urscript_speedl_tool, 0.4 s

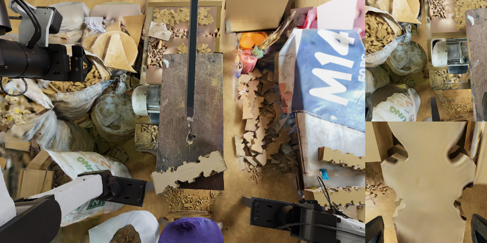R 438 1025 -131, 5 100 1, 4 0 -100, 80. L -291 415 256, 4 89 46, 100 1 -10, 98. Camera 1123, -7 96 27, 100 7 0

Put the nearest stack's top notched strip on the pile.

speedl(in_tool([0.000, 0.000, 0.000, 0.00, 0.00, 0.00]), a=5) # right
rq_move(46) # right
speedl(in_tool([0.000, 0.000, 0.000, 0.00, 0.00, 0.00]), a=5) # left
rq_move(0) # left
